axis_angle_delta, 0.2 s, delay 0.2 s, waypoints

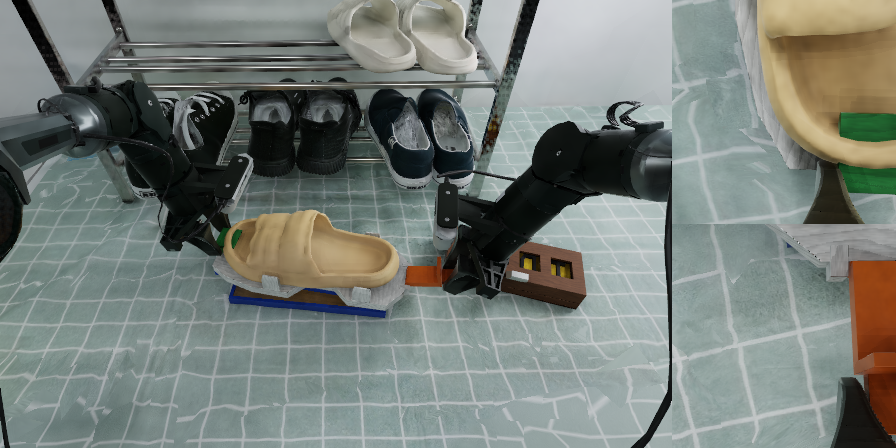R 342 -126 67, 7 35 -94, 98 -20 -1, 30. L 413 208 71, 2 -26 -97, -97 21 -8, 37. Camera 2 35 527, 69 0 -72, -1 -100 0

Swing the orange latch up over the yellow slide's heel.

right position: 0.0 0.6 1.2; rotation: -0.99 0.10 -0.07 6.8; gripper: 0.0
left position: -0.1 0.0 0.0; rotation: -0.05 -0.14 -0.99 0.8; gripper: 0.0
